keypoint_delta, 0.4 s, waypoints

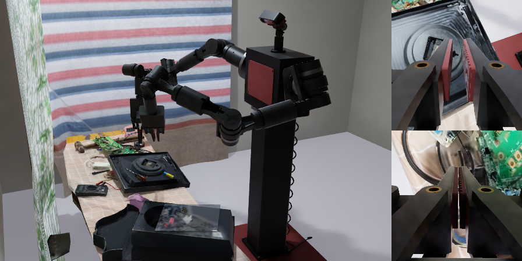R -286 802 2048, -1 99 -15, -100 -2 -3, 1. L -168 650 1696, 0 76 65, 100 0 0, 11. Camera 867, 0 34 94, 100 0 0

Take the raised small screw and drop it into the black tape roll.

R479499565500502536509503537 L500500500505500500496500500
